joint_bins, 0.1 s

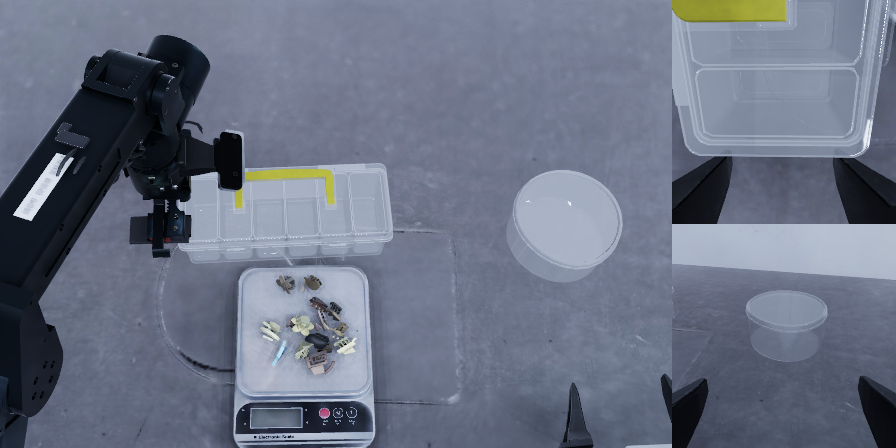R joints 0 1 1 -13 -5 -3, 238 -291 112, 97 8 -22, 9 -99 4, 88. L joints -18 132 124 -78 -1 69, 446 175 67, 5 1 -100, -100 -8 -5, 58. Camera 8 14 892, 46 -3 -89, 2 -100 4

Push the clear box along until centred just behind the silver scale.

128 128 128 128 128 128 255 127 131 132 126 128 128 169
